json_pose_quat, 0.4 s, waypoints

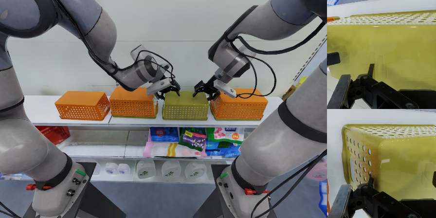R 416 -255 121, -1 53 -85, -1 85 53, 88. L 423 -99 124, 1 -52 -86, 3 86 -52, 88. Camera -210 -63 643, 72 2 -69, 2 -100 -1
{"right": {"position": [0.416, -0.255, 0.121], "rotation": [0.003, 0.007, -0.962, -0.273], "gripper": 0.088}, "left": {"position": [0.423, -0.099, 0.124], "rotation": [0.010, 0.011, 0.963, -0.268], "gripper": 0.088}}

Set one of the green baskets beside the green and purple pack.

{"right": {"position": [0.433, -0.254, 0.115], "rotation": [-0.011, 0.018, -0.959, -0.283]}, "left": {"position": [0.432, -0.106, 0.113], "rotation": [0.015, 0.012, 0.960, -0.280]}}
